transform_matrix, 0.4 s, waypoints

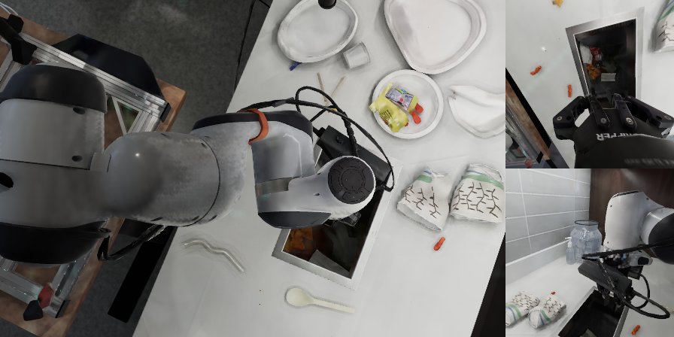R 472 182 69, -2 -1 -100, 99 -16 -1, 33. Camera 403 16 1271, -7 14 -99, 90 43 0
matrix: 0.159 0.987 -0.016 0.472 0.987 -0.159 -0.006 0.182 -0.008 -0.015 -1.000 0.069; gripper: 0.033

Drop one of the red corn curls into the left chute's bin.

matrix: 0.227 0.974 0.003 0.378 0.974 -0.227 -0.005 0.171 -0.005 0.004 -1.000 0.028; gripper: 0.032
